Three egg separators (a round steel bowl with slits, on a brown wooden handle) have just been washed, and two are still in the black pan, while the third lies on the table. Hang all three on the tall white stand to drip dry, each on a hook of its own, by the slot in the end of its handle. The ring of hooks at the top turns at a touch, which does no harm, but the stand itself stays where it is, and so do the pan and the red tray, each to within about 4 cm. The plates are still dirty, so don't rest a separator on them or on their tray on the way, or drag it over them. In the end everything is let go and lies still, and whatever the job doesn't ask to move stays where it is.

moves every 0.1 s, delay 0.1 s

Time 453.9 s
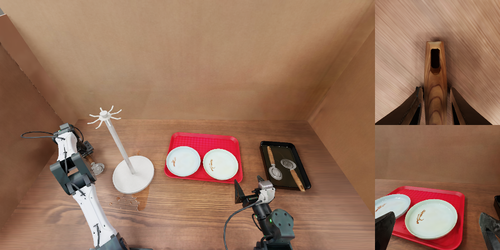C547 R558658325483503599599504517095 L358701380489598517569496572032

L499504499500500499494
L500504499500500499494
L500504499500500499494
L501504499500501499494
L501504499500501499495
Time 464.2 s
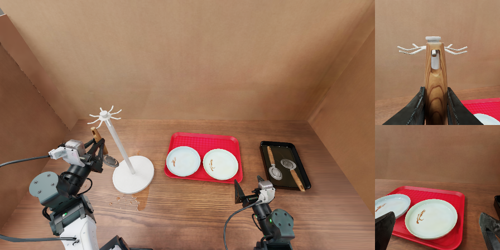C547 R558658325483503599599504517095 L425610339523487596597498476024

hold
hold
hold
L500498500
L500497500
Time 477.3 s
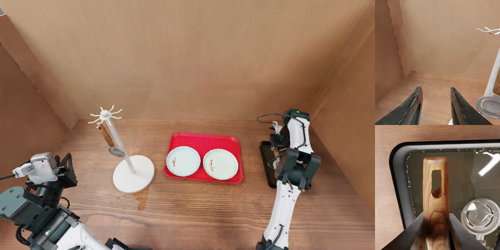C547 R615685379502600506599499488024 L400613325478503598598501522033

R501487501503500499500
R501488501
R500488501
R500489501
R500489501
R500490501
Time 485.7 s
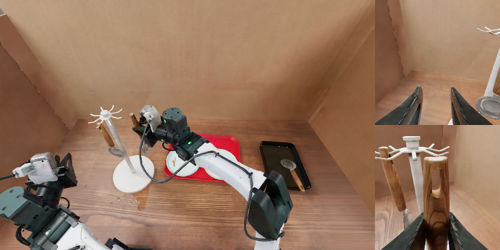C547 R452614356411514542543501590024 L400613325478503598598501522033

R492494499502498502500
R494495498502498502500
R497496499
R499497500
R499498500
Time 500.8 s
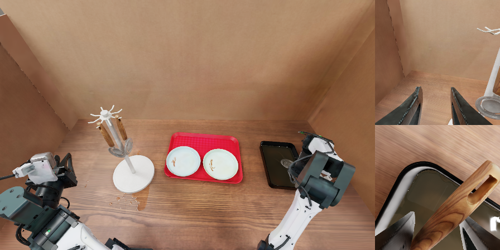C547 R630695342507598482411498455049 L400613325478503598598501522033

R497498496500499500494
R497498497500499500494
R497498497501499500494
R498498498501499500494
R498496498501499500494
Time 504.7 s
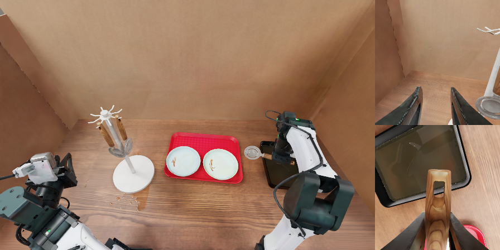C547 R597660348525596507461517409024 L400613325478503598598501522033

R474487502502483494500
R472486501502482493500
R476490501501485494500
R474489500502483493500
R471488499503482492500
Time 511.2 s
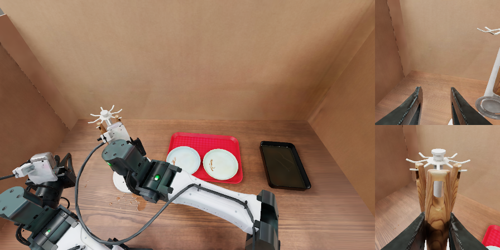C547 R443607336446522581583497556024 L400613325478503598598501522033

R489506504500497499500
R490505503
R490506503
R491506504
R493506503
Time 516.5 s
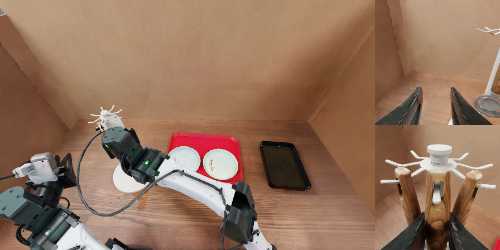C547 R435612349444522580581496559024 L400613325478503598598501522033

hold
hold
R500500500500500500514
R500500500500500500509
hold
hold
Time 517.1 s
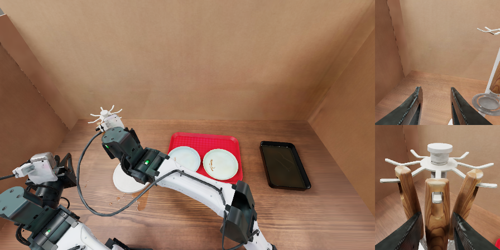C547 R434612349444522580581496559034 L400613325478503598598501522033

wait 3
R503500497
R505500493
R512501485
R519501477
R529492470
R536479463503499504500
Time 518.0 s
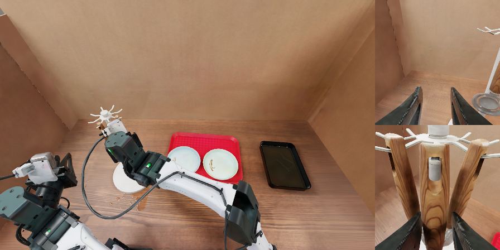C547 R438618346445526579581493558033 L400613325478503598598501522033

R541475462503498506500
R544478464503497505500
R540485470502497503500
R535491472502496502500
R529494474501495502500
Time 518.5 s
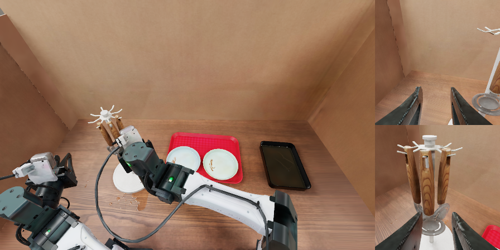C547 R451612336442520579580496560033 L400613325478503598598501522033

R525496476501495502500
R521494478501495502500
R517495479501495502500
R513496482501496502500
R512497483501496502500
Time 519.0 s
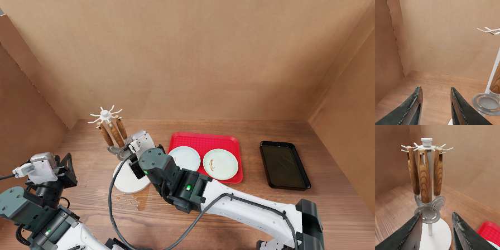C547 R459610330439519577578496563033 L400613325478503598598501522033

R511499484501496501500
R511498484501496501500
R511497484501496501500
R512497484501496502500
R510498486500497502500
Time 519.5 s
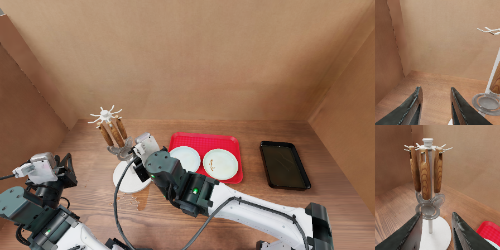C547 R462610328438518576577496564033 L400613325478503598598501522033

R507498487500497501500
R505499489
R504500489
R504500489
R504500489
R504500492
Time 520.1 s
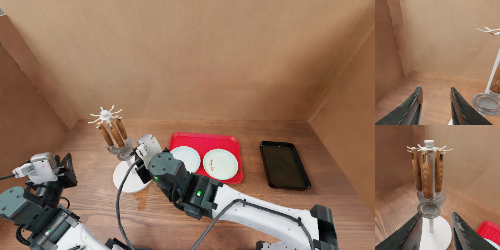C547 R463609326436517575576497565033 L400613325478503598598501522033

R503500496
R501502498
R500503499
hold
hold
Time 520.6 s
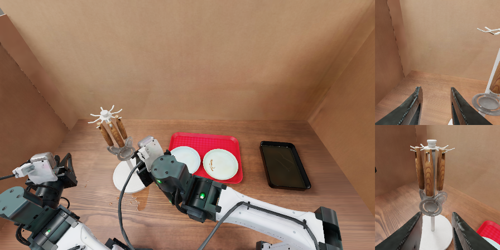C547 R464609325435517574575497566033 L400613325478503598598501522033

hold
hold
hold
hold
hold
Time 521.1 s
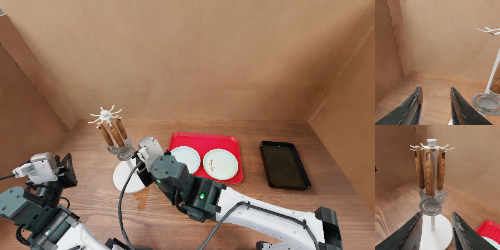C547 R464609325435517574575497566033 L400613325478503598598501522033

hold
hold
hold
hold
hold
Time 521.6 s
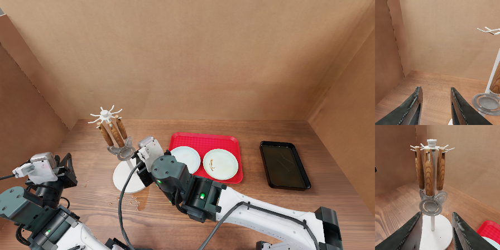C547 R464609325435517574575497566033 L400613325478503598598501522033

hold
hold
hold
hold
hold
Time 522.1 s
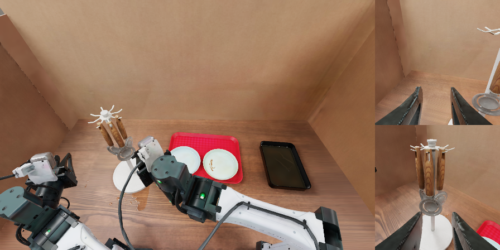C547 R464609325435517574575497566033 L400613325478503598598501522033

done
